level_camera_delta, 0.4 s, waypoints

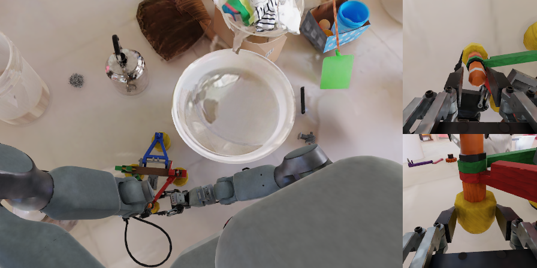R -187 1144 79, -95 27 -17, -18 0 98, 50. L -193 1054 75, -1 100 -1, -33 1 94, 32. Camera 1198, 0 95 31, 100 0 0

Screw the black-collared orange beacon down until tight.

R500500500500500500459 L503500502502448499501
